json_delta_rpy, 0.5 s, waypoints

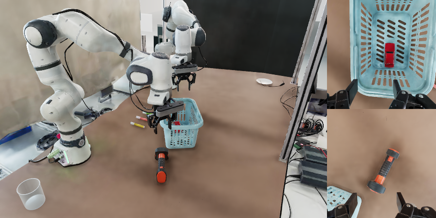R 455 -381 248, 1 1 -100, -54 -84 -2, 70. L 381 -3 282, 5 1 -100, -81 -59 -5, 63. Camera 882 -1126 857, -43 75 -50, 87 49 0

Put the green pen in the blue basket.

{"right": {"position": {"x": -2.3, "y": -3.3, "z": 3.6}, "rotation": {"roll": -0.6, "pitch": 1.0, "yaw": 0.2}}, "left": {"position": {"x": 33.4, "y": 132.1, "z": 107.9}, "rotation": {"roll": -0.5, "pitch": 2.6, "yaw": -1.4}}}
